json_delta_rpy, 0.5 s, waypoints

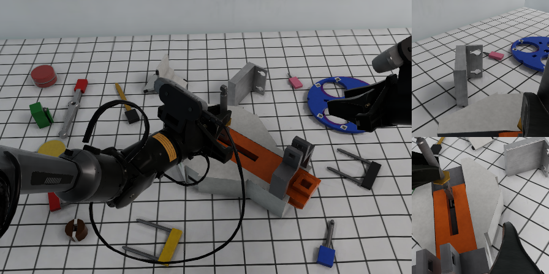R 409 -153 180, 56 63 -53, 65 -73 -19, 41. L 442 26 125, 72 -66 -22, -68 -74 -1, 12. Camera 17 48 581, 64 1 -77, -1 -100 -2

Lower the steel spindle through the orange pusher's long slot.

{"right": {"position": {"x": 0.0, "y": 0.0, "z": -0.1}, "rotation": {"roll": 0.0, "pitch": 0.0, "yaw": 0.1}}, "left": {"position": {"x": -2.5, "y": 0.4, "z": -0.7}, "rotation": {"roll": 1.3, "pitch": 1.5, "yaw": -0.6}, "grip": 0.05}}
